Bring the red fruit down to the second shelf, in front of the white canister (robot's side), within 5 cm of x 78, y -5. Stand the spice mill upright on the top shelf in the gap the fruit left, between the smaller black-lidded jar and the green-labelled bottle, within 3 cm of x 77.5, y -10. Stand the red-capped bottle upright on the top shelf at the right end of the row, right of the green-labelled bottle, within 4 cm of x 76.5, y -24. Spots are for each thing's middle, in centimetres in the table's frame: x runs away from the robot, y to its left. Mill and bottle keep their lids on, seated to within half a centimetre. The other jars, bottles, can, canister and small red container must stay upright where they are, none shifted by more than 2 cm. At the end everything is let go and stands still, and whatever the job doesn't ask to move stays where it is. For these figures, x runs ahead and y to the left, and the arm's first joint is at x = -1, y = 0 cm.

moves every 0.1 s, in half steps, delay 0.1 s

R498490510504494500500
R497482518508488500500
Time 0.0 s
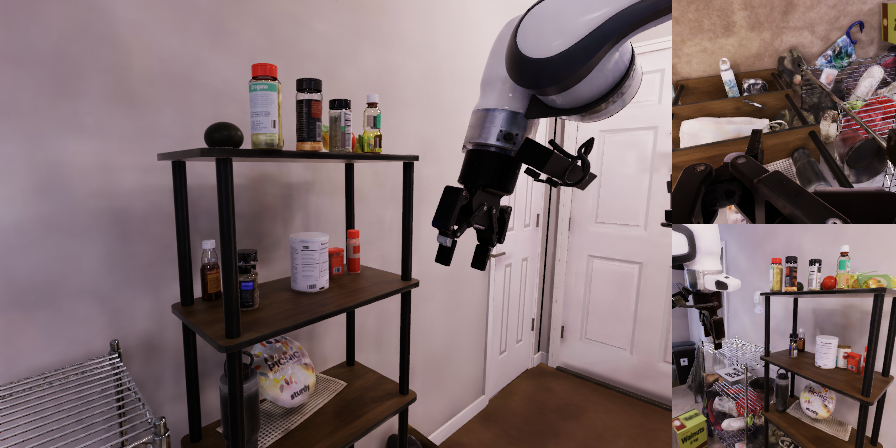C508 R540537378473596496425476439088e639459293

R494464538514474497500
R490448554522466497500
R485436569524458495500
R483432575526454495500
R481430579526450493500
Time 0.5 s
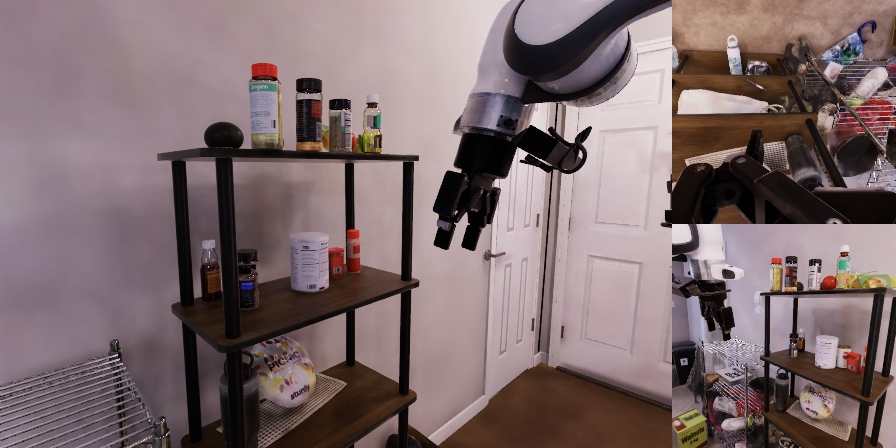C508 R539528385473596503438486423088e638458295

R481430579526450491500
R483430579526450491500
R483430579524450491500
R483430577524450491500
R483430579526450491500
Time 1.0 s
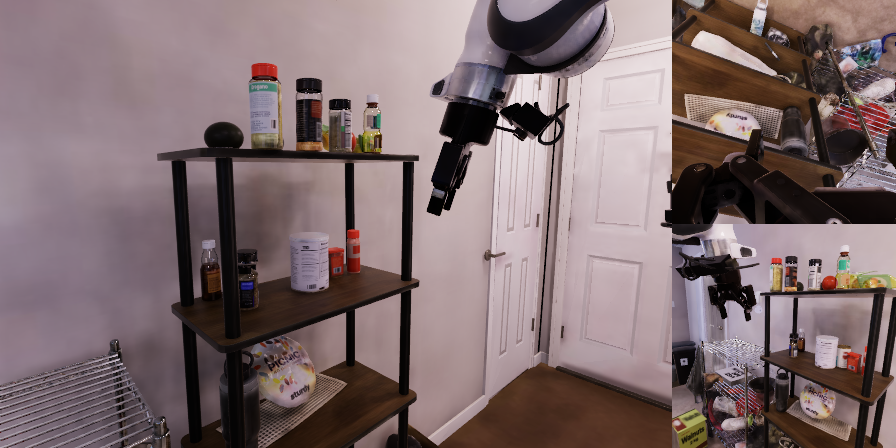C508 R536516399473596513464502407088e635456301

R483430579526450491500
R483428579526450491500
R481428579528450491500
R481428581528450491500
R481428581528450491500
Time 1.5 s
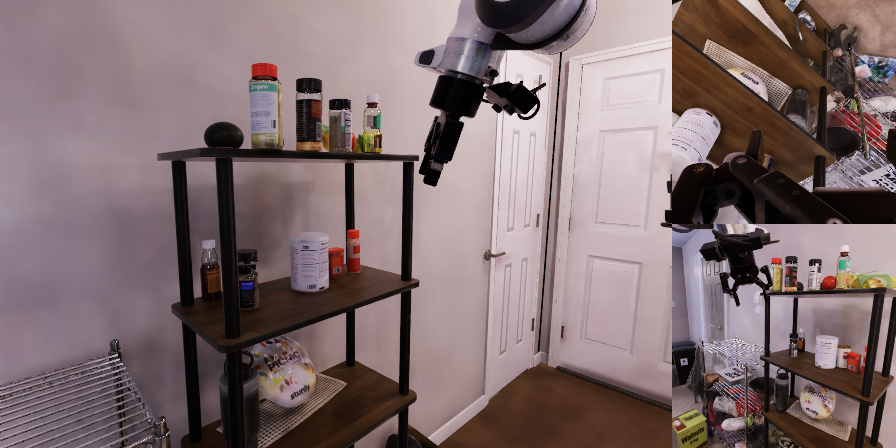C508 R534503411471593521494520402088e632455307

R479428583528450493500
R479426585530452493500
R477426585530452493500
R475426587532452493500
R474424589532450493500
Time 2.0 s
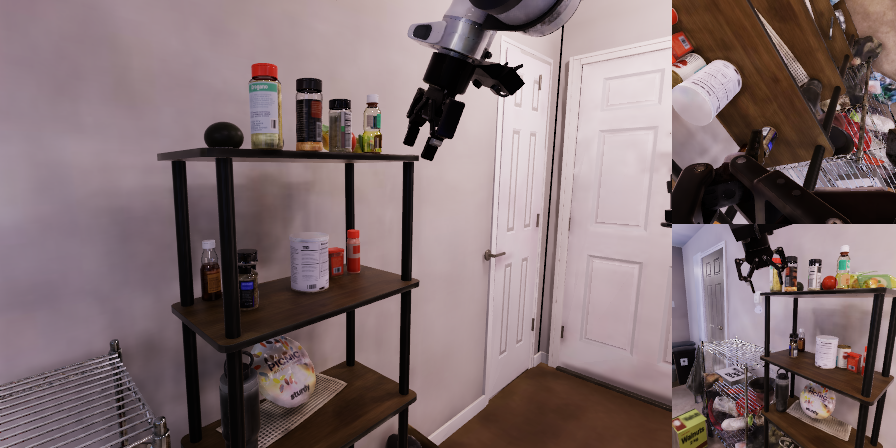C508 R532491423467590527524536410088e628454313

R472422593532450495500
R468420595530452495500
R462418602530452497500
R458416606530452497500
R455414616530452499500
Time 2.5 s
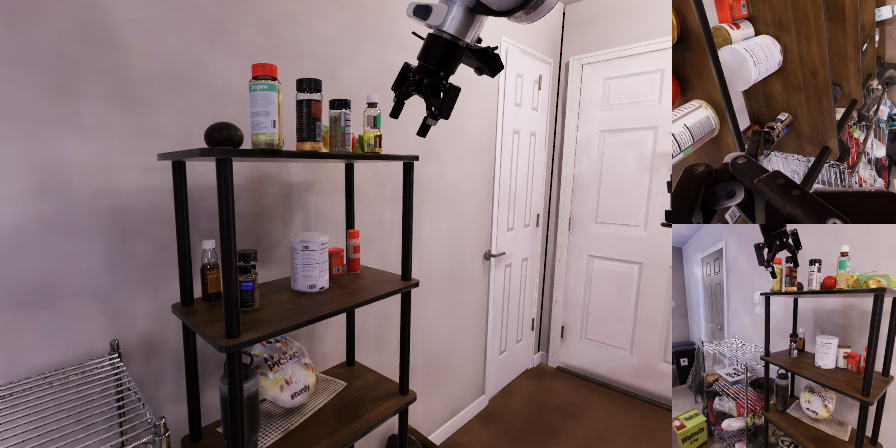C508 R529478438460586533550550429088e621454321

R451412624530454499500
R451422620526464497500
R452436606520474497500
R455450588514482495500
R467464565510488496500
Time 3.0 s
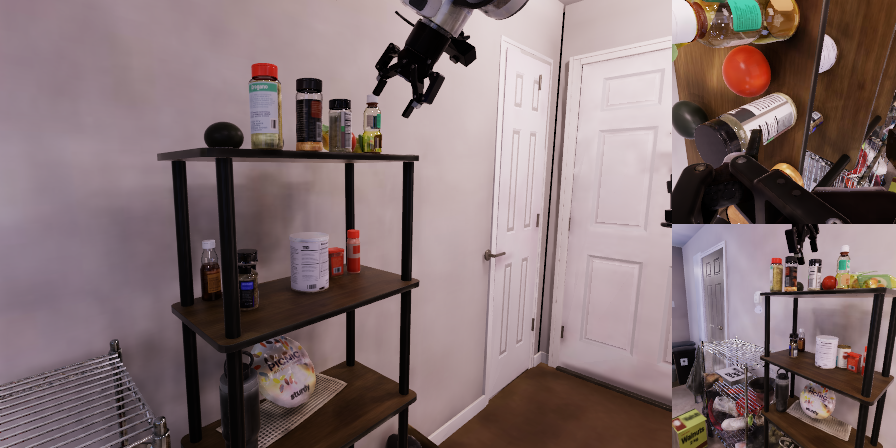C508 R522466456452580535561560448088e608457332

R474470555508492496500
R480474549506494498500
R484476545
R486478541
R487480537
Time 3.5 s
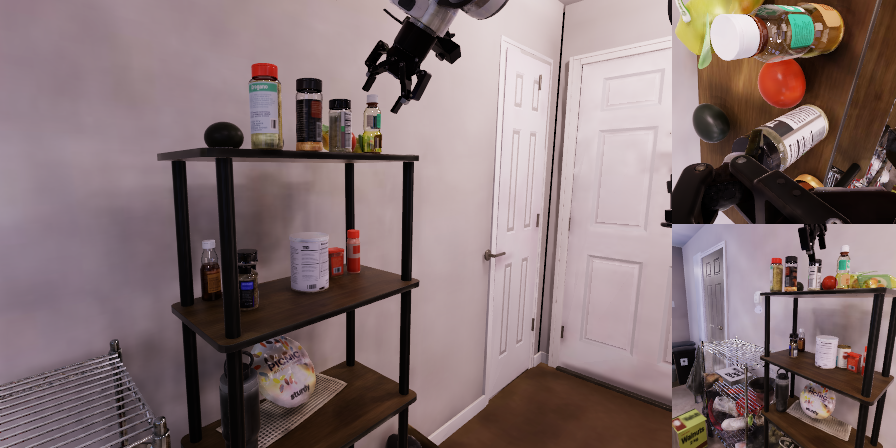C508 R519463463451580536563561452088e599460340

R489484528
R491486526504498500500
R491486524
R493486524
R493484524
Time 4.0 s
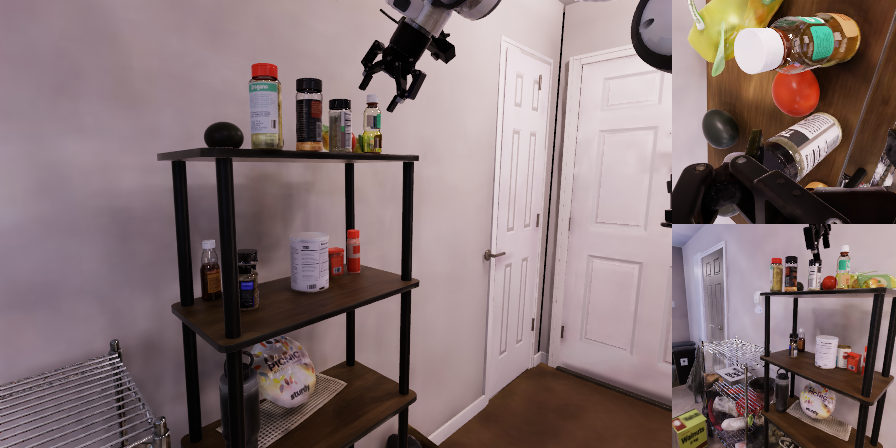C508 R517462467451579536563561452088e596463345

R495488520
R497490516
R496492512
R498492508
R498492506
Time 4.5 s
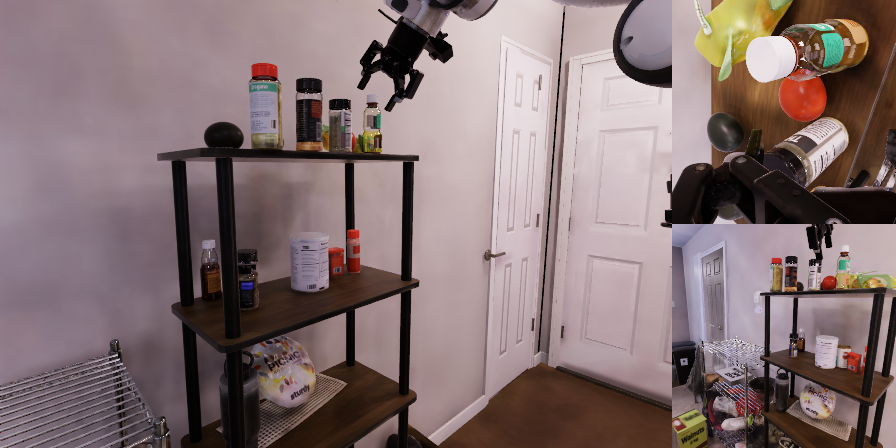C508 R517461468451579537563561452088e594464347

R500492506
R500492506
R500492506
R500492506
R500492506
R500494506
R500494506
R500496506
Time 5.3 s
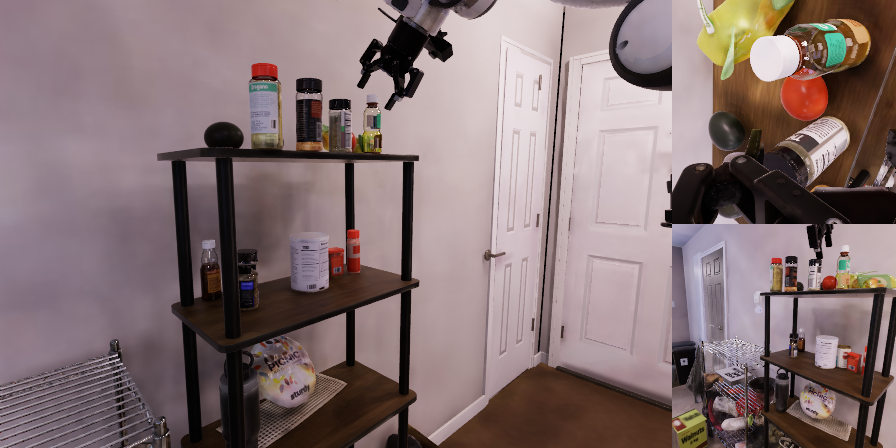C508 R517460469451579536563561453088e594465348

R500498504
hold
hold
hold
hold
R494510506
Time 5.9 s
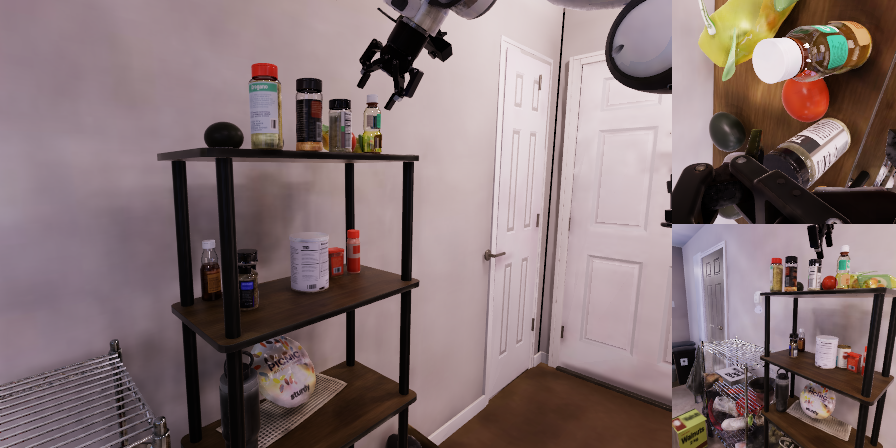C508 R517460469451579536564561453088e593465348

R486522511
R473546519
R463562526500500500500
R453572532500502500500
R447576534
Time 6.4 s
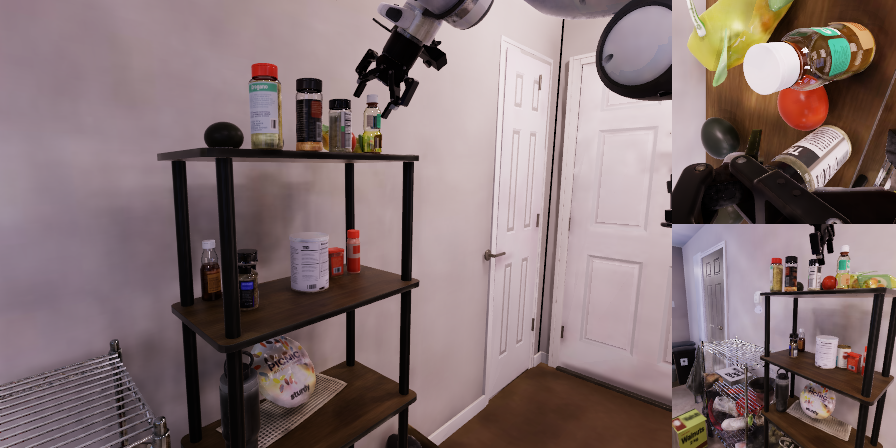C508 R513468472452580535565559452088e591467350

R447570532500500500500
R449562530
R455548528
R459536528
R467524523
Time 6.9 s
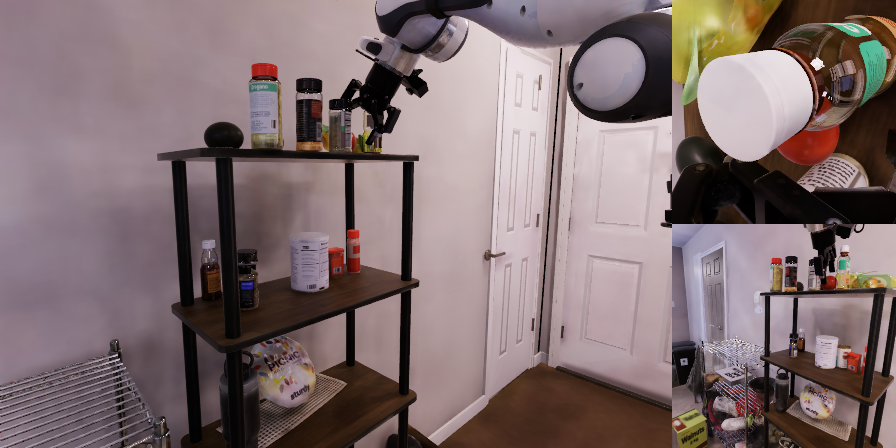C508 R505481477453582533566557451088e587472354

R471516521
R475510519
R477508517
R479506517
R479512517502502502500
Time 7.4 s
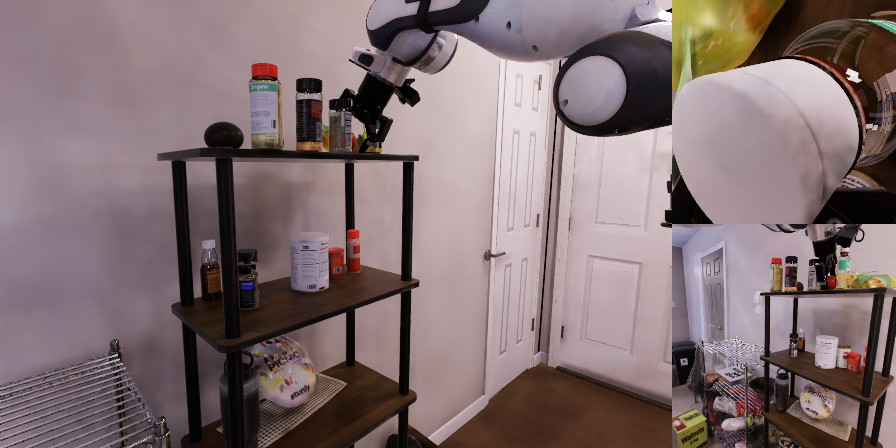C508 R502484479453582534566558452088e585474356

R481512515
R482512513
R486512509500502502460
R488512506500502502460
R490512504498502502460
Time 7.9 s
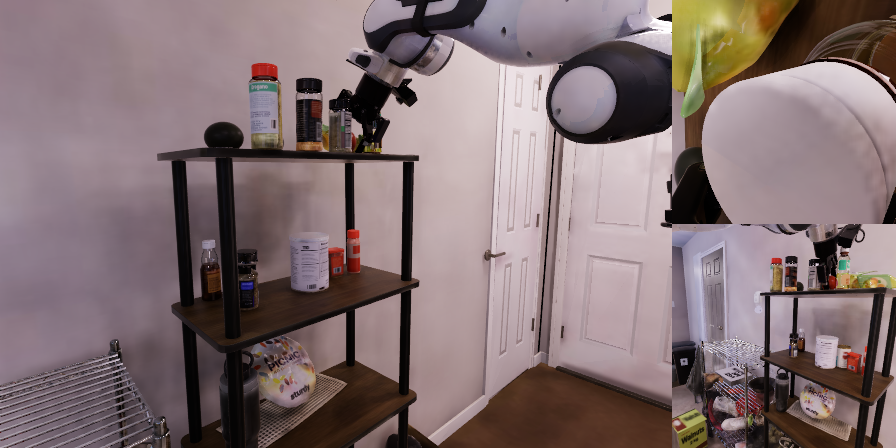C508 R501484481453581535566558453075e584476358

R490512504498502502460
R490512502498502502460
R492510502498502502460
R492510500498502502460
R492510500498502502460
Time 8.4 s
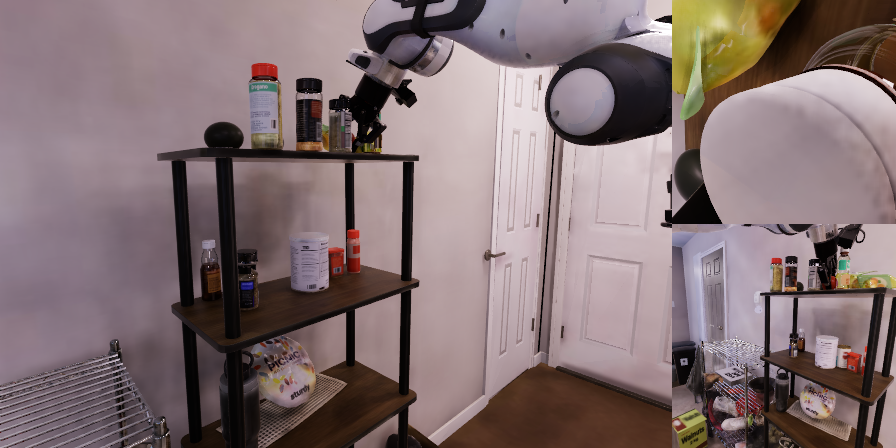C508 R501485481453581535566558453051e584476358

R492510500498502502460
R492510500
R492510500
R492508500
R492508500
R494492500502502504490
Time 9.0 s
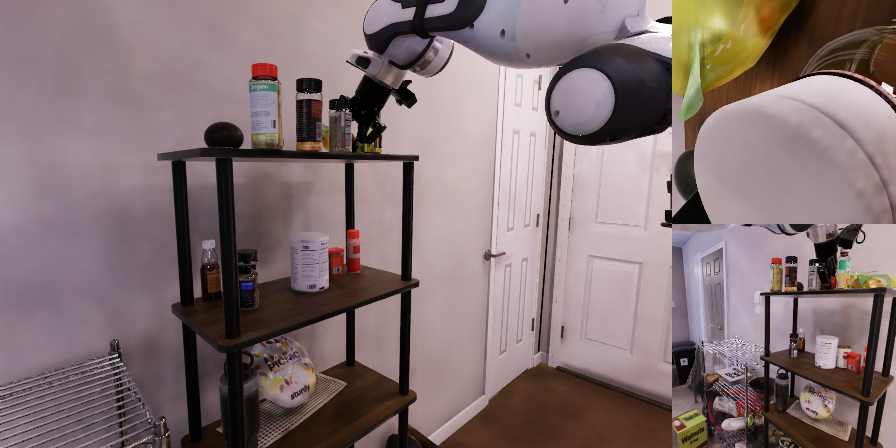C508 R501485481453581535566559452051e584476358

R496478498504502506490
R502448496506502510490
R510418494511502516490
R524388487511506518490
R533368479511506518490
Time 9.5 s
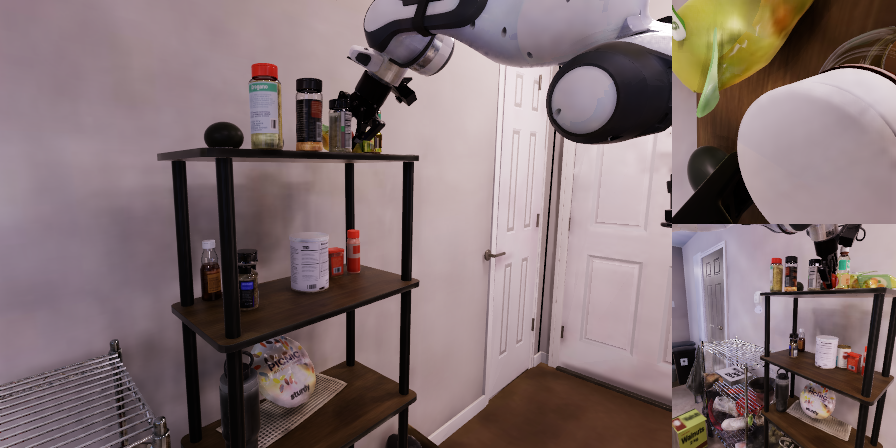C508 R501479482450578538563563454051e585475358

R537372472509508516490
R535386471506508512490
R529414473504506508490
R525436477502506504490
R521460483
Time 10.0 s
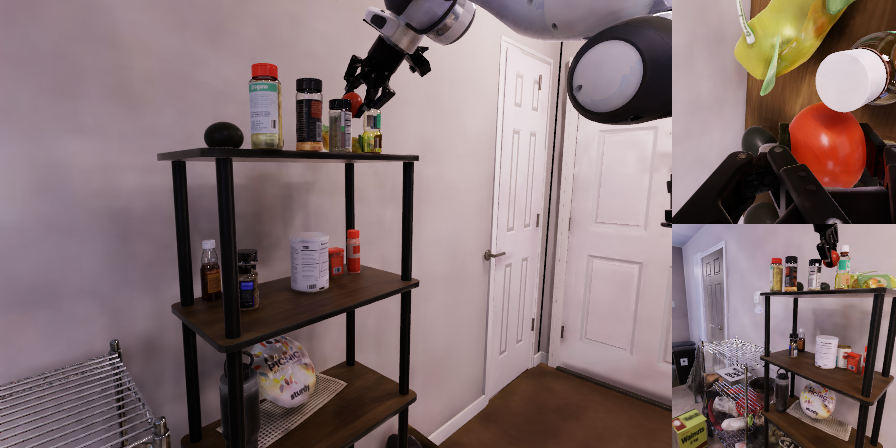C508 R505461479445572543556570455051e588471355

R518474487
R516482491
R516484491
R516482491
R516482491
R514482491
R514482491
R514482491
R514482491
R514482491
R512484492
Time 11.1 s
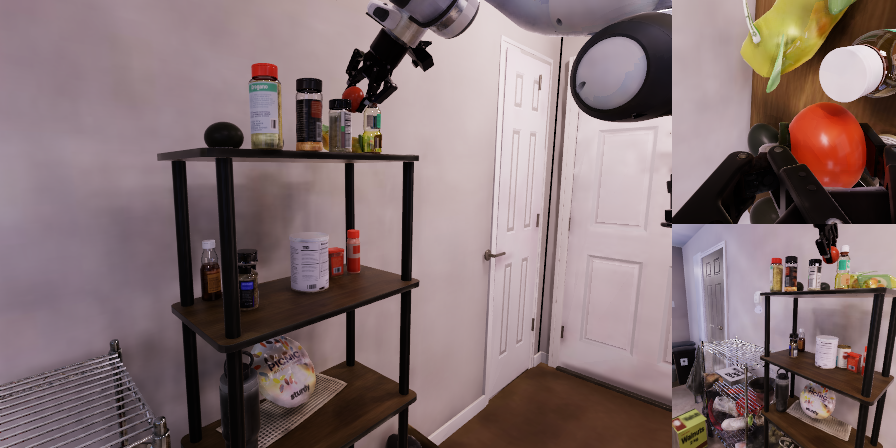C508 R506459478446572544556570455051e589471354

R510490494
R506494496
R504500498
hold
hold
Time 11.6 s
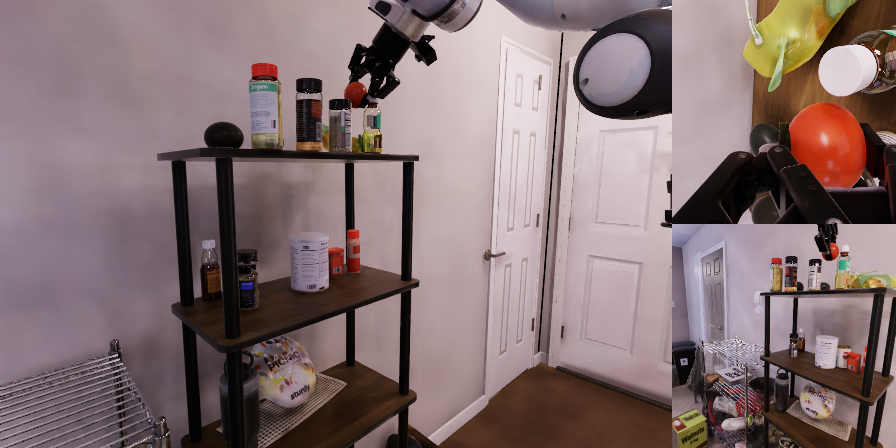C508 R508457477447572544556569454051e589470354

hold
hold
hold
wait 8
R509498486500502500490
R517498475
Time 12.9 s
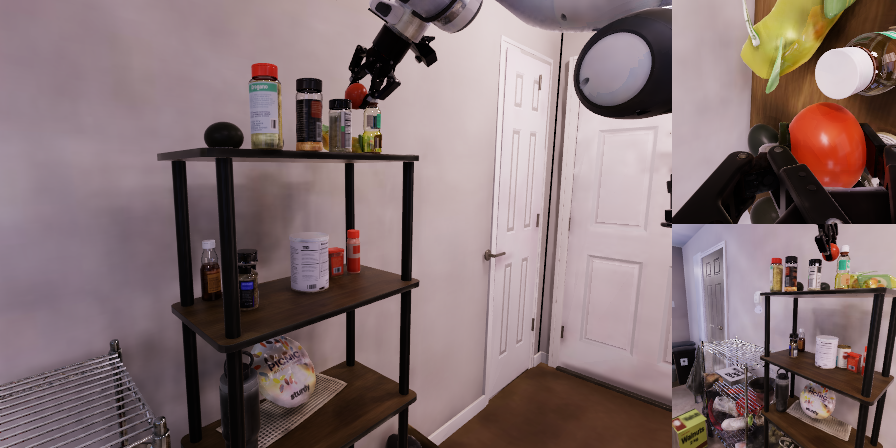C508 R508458477447572544556569454051e590469352

R534496455498508500490
R547494436498512500490
R542496442498510500490
R547504432496508502490
R553514430496510502490
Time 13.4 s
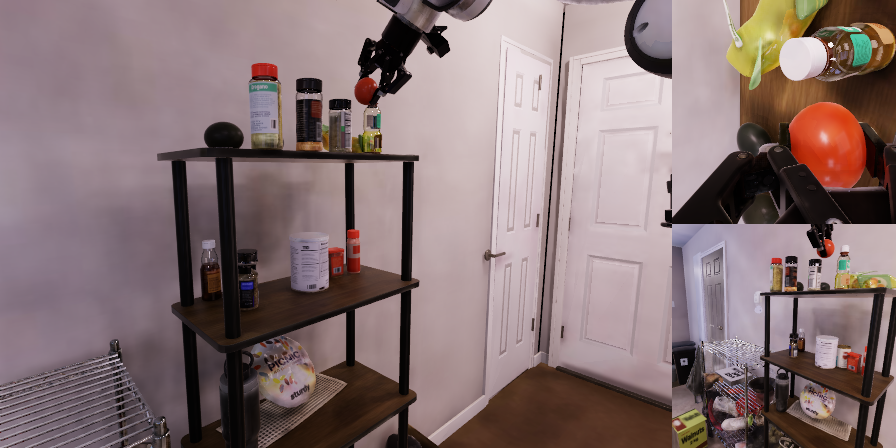C508 R515456469451574546555567450051e597462342

R559522430496512500490
R555538426496510500490
R549552424496510502490
R537552434498508502490
R526568443498506504490
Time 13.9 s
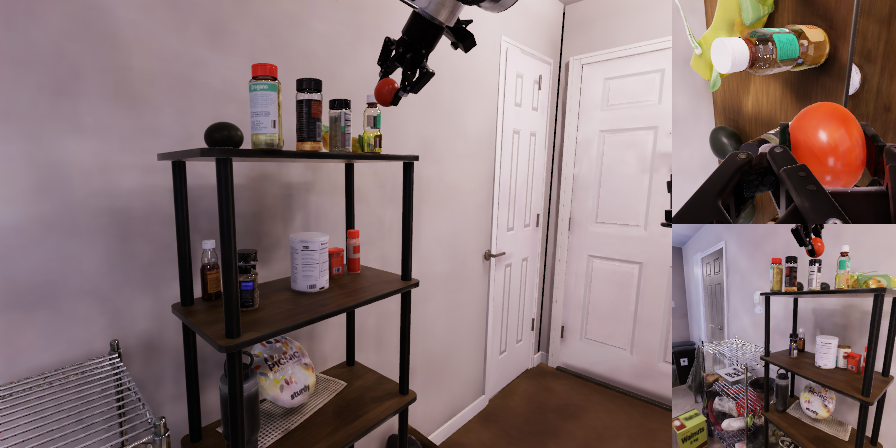C508 R525462457457577548553564445051e610456330

R518578453
R512586461498504502490
R507592472
R501592480
R497592486
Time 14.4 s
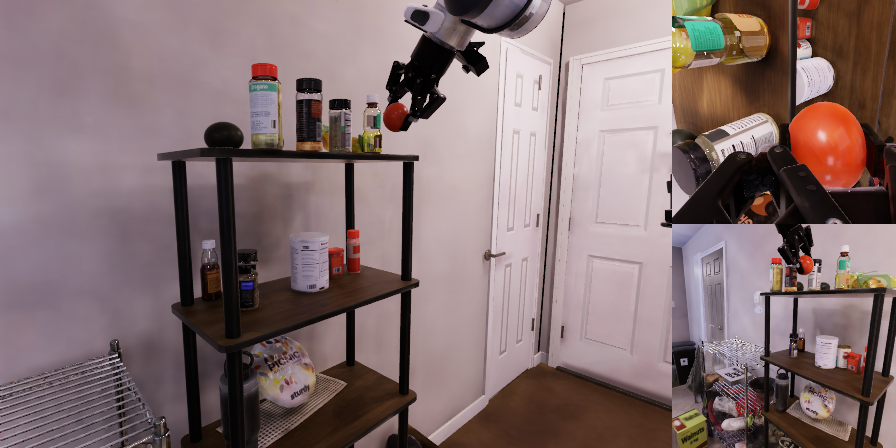C508 R528478450458578547553563442051e620454322

R500566494
R500566496
R500568496500502502490
R498578496
R498560500
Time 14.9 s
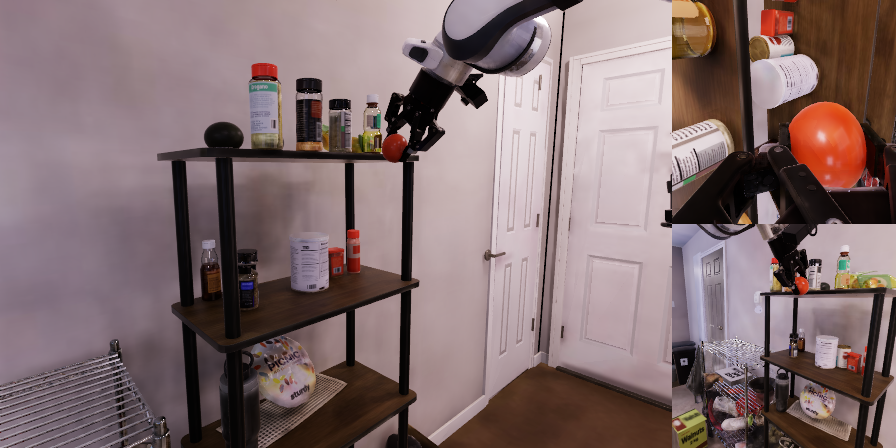C508 R527494447459579546553562442051e622454321

R498562502
R498566502
R498578502502504502490
R498560502
R498562504
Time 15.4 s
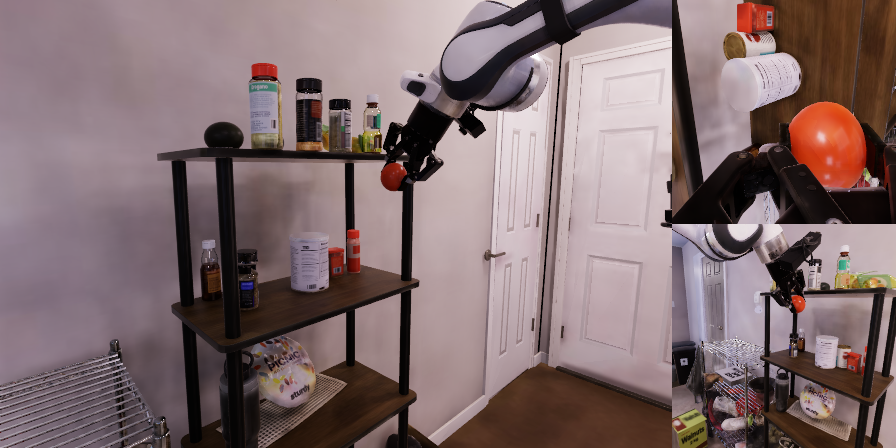C508 R526509445459580545554561441051e622454321

R496566506
R494580508502504502490
R494564510
R492566512
R490570512500504502490
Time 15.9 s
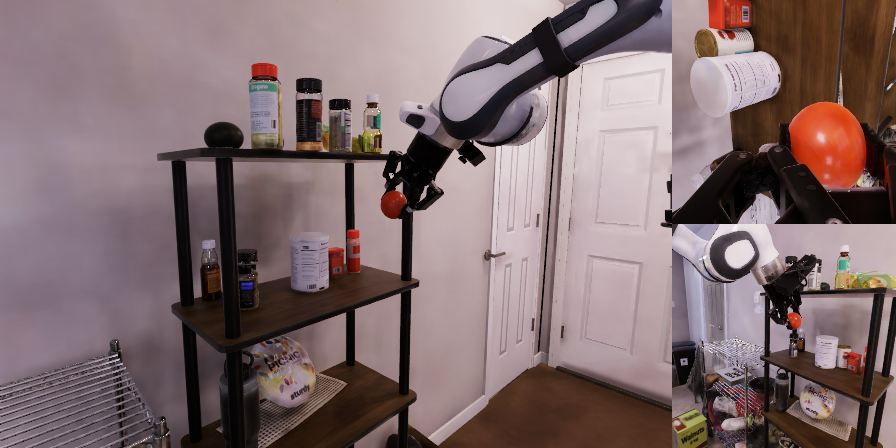C508 R526522443460580545554560441051e620454321

R490582512
R491564514
R489568516
R489570520
R487582521500502502490
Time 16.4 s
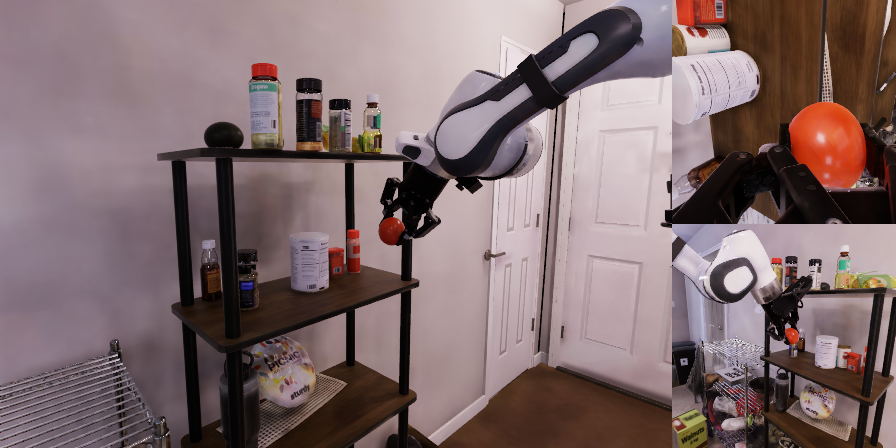C508 R525536442460581544554559440051e616454324

R491564522
R483566533
R476566541
R472570545
R460568560
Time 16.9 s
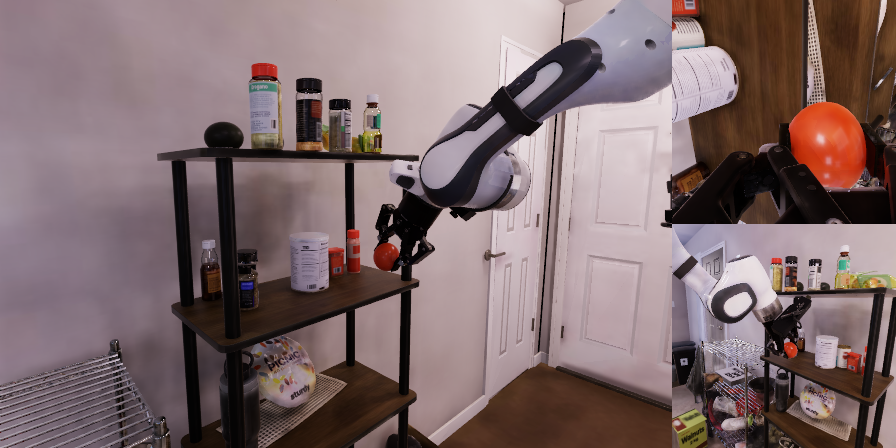C508 R522550441460581542554558439051e608456329

R449562576506502498490
R447544580506502498490
R438528591506502498490
R430516599506502500490
R428510603506502500490
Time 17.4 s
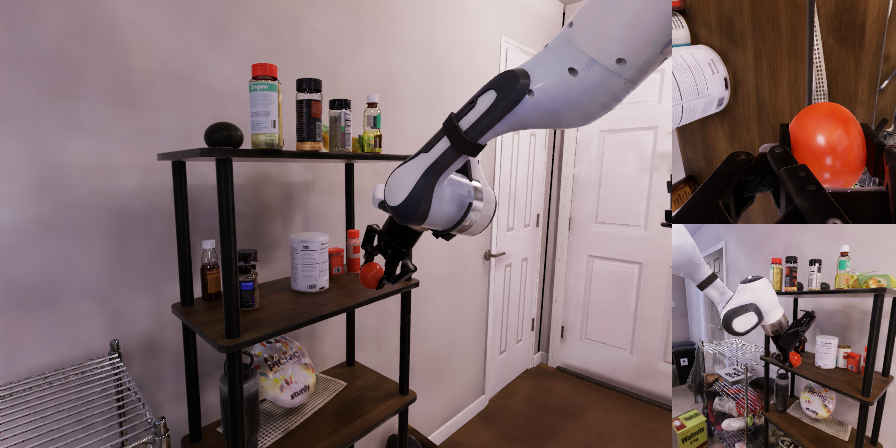C508 R513559449461582542554558439051e595460336

R426512605
R426514605
R436512593
R443522584
R451530574
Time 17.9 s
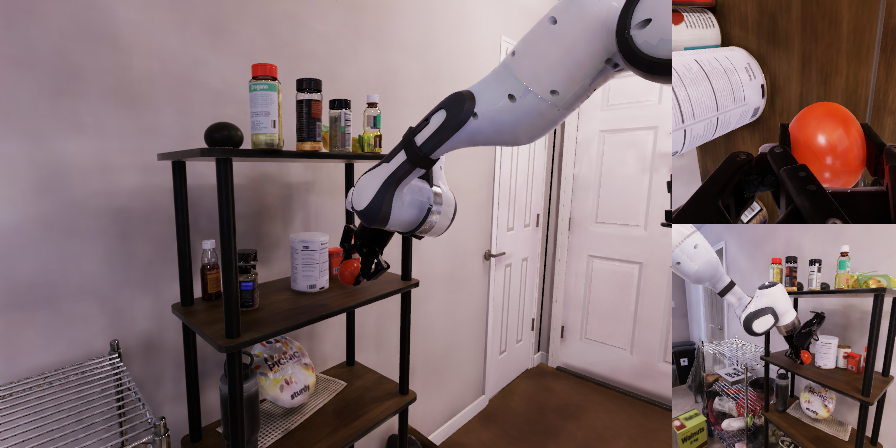C508 R502561461461581543555558440051e584467343

R459532566
R468534555
R476532545
R484528539
R487524535
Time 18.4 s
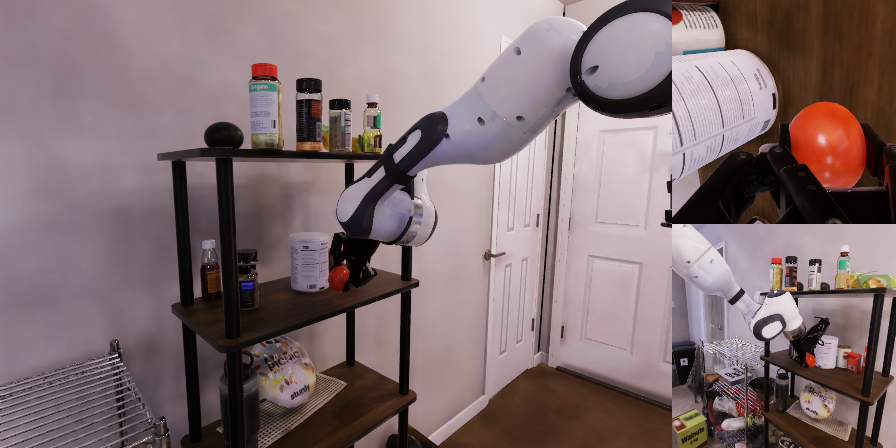C508 R498567466462582543554558439051e578473348

R489516532
R491514532
R491514530
R491516530
R493514530
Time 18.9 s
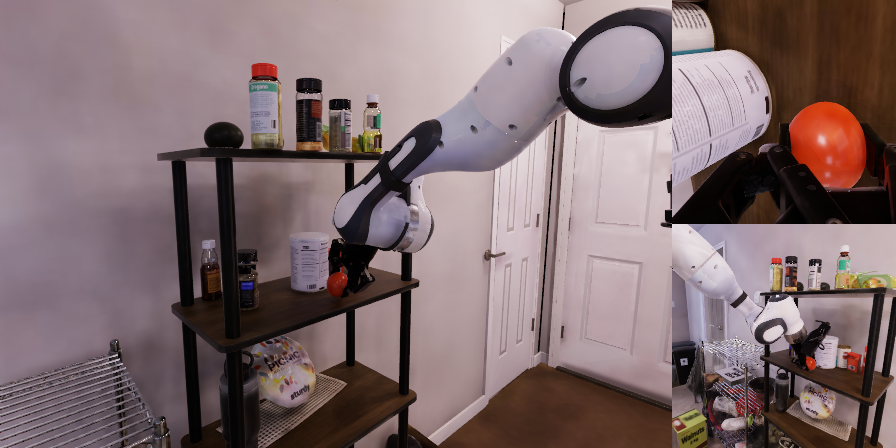C508 R497570466462582542555557438051e577474350

R493508532
R495502532506502502490
R495500532506502502490
R495500530506502502490
R495500530506502502523
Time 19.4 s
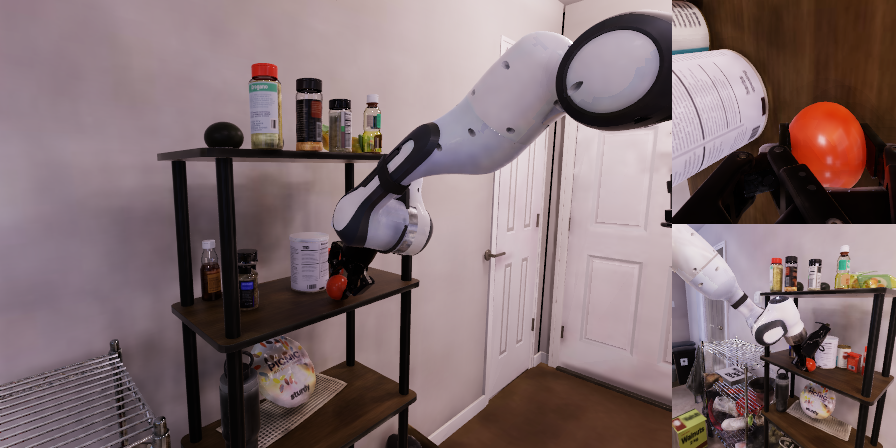C508 R497571466462582542555557438051e577475350

R495500530506502502523
R495500530506502502523
R495502530504502502517
R497504526504500502508
R501506520
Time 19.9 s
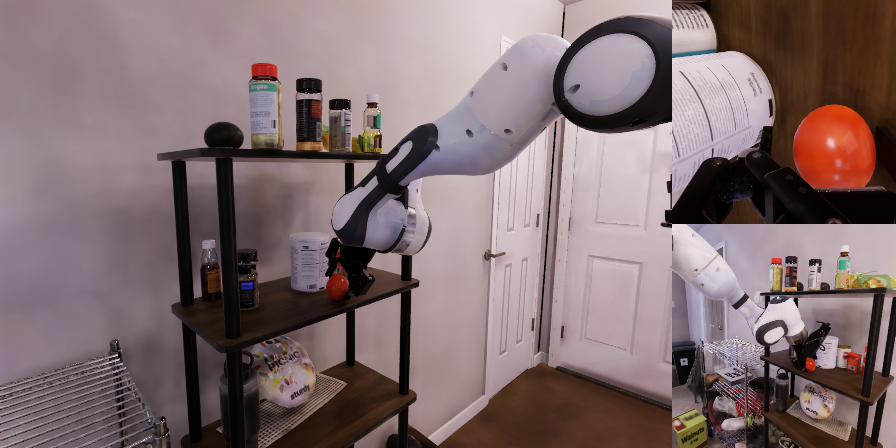C508 R496571468461581543554558439074e576476351

R501504514
R500502510
R498502508
R498502508
R498502508
R498502508
R498502508
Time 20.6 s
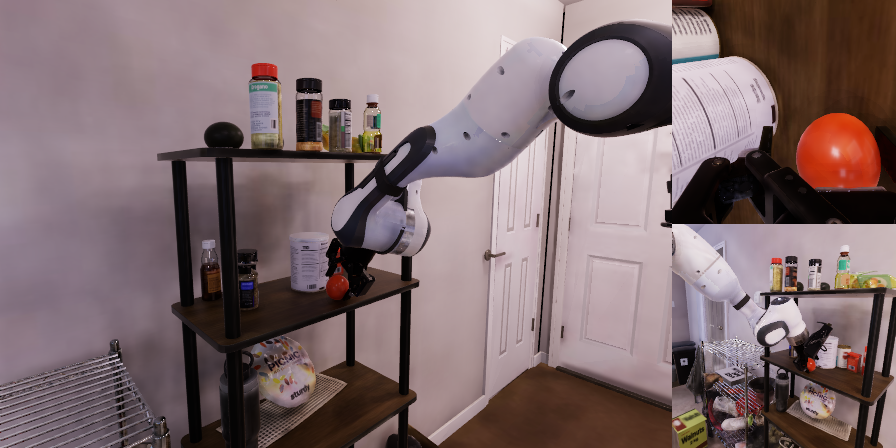C508 R496571469461581544554558439074e576476351

R498502508
R498502506
hold
hold
hold
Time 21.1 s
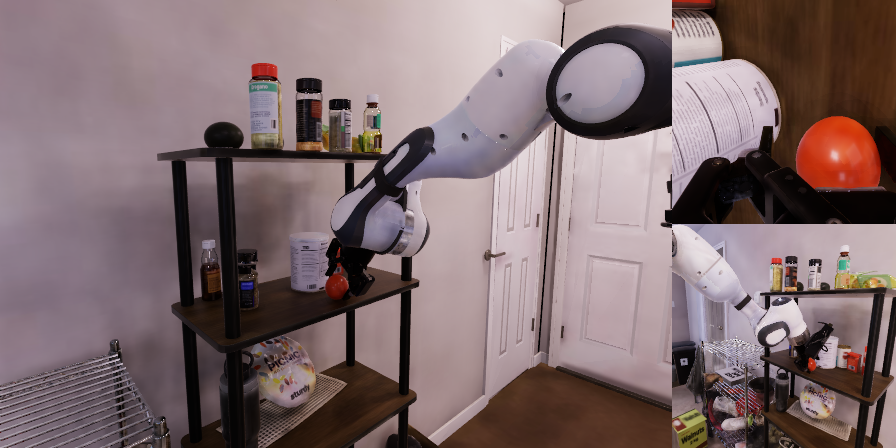C508 R496571470461581544554559440074e576476351

hold
R508490490
R515480481
R530454459498504502500
R544432438496506504500
R544416410492516512500
R542412388487526523500
R527426381483534529500
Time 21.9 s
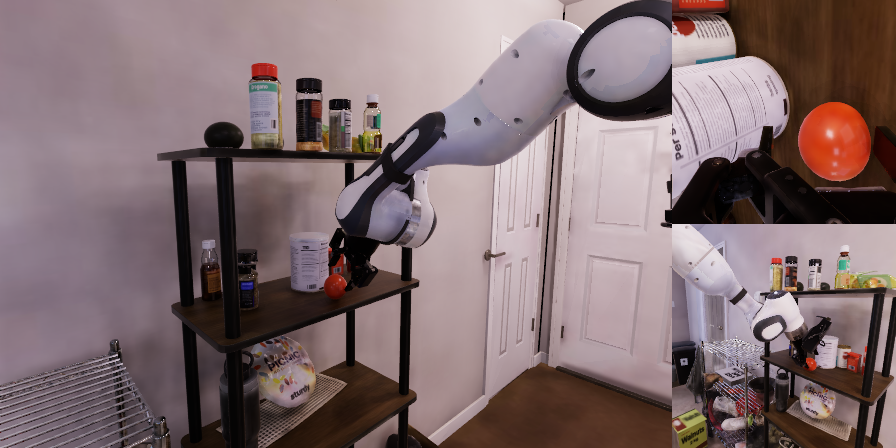C508 R498561465459578546547562437074e580471346

R519444381481538533500
R512460391479538533500
R506470402479540533500
R501476414477540535500
R495478420477540535500
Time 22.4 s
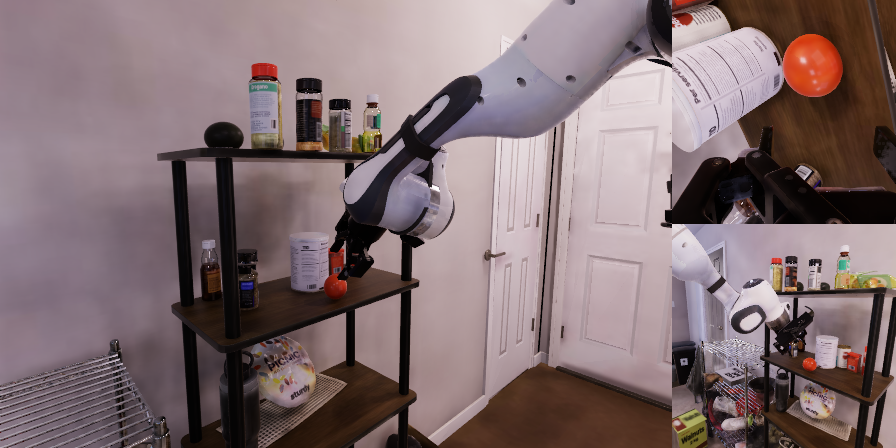C508 R495551450453573549516562423074e587463336

R489480428475538535500
R485482437473538537500
R480486445471536537500
R476488451471536537500
R468492457469536537500
